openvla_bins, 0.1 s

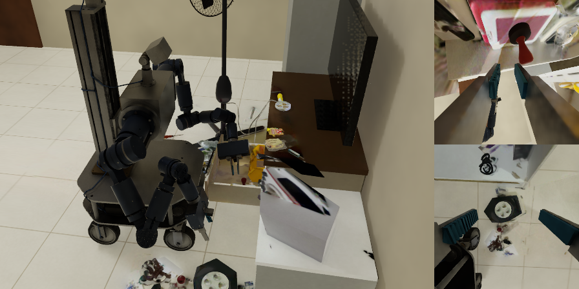R -37 339 1535, 33 80 50, -12 56 -82, 92. L 92 138 1899, 7 91 -40, 97 -15 -19, 21. Camera 1605, 0 -83 -56

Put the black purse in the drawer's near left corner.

128 128 128 128 128 128 254 121 129 129 139 160 133 53
